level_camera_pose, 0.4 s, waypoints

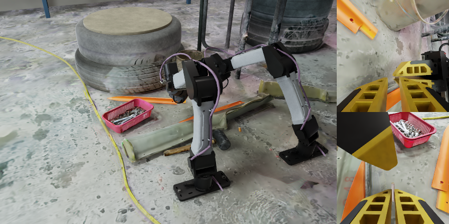R 125 684 1142, -80 50 -33, -37 2 93, 3. L 87 660 1121, 37 57 73, 61 -75 27, 15. Camera 788, 0 56 83, 100 0 0
R531671535420550467463502593003 L522665530537557573561425527015

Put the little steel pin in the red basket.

R531671535420550467463502593000 L526669533537556574560425527015
